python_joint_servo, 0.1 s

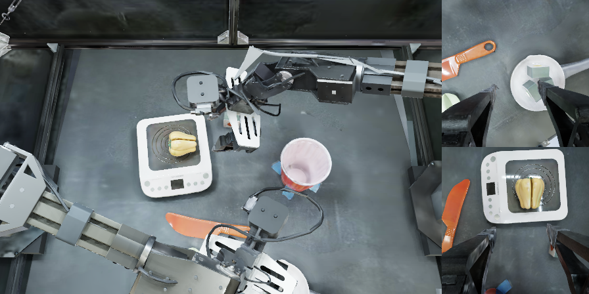R joints -19 14 5 20 42 -36, 115 37 149, -6 53 -85, 99 12 0, 59. L joints -21 28 -14 -157 -67 88, -118 -41 127, 27 -31 -91, -47 -87 15, 47. Camera -200 22 823, 39 0 -92, 1 -100 0
right.servo_j([-0.333, 0.237, 0.086, 0.348, 0.738, -0.633])
right.gripper.move(0.059)
left.servo_j([-0.366, 0.482, -0.240, -2.734, -1.178, 1.538])
left.gripper.move(0.047)

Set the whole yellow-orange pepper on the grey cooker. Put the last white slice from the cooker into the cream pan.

right.servo_j([-0.334, 0.221, 0.094, 0.350, 0.743, -0.632])
right.gripper.move(0.060)
left.servo_j([-0.375, 0.461, -0.221, -2.732, -1.173, 1.535])
left.gripper.move(0.046)
